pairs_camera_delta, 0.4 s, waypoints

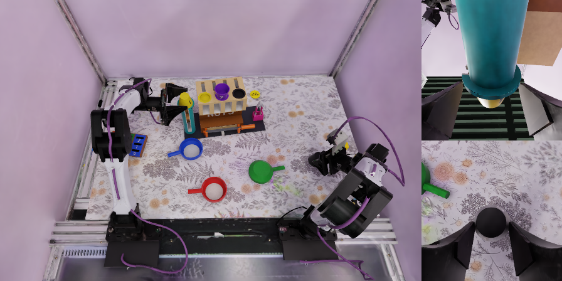R 412 70 965, -46 -33 83, 83 -49 27, 49. L -101 -154 963, 99 4 10, -2 -86 51, 79. Camera 967, -2 -50 -86

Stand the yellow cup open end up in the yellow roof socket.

R: position x=+0 y=+0 z=+0 rotation rx=-0.1 ry=+0.0 rz=+0.0 grip=-13 | L: position x=+0 y=-1 z=+1 rotation rx=+0.0 ry=-0.5 rz=+0.2 grip=-40
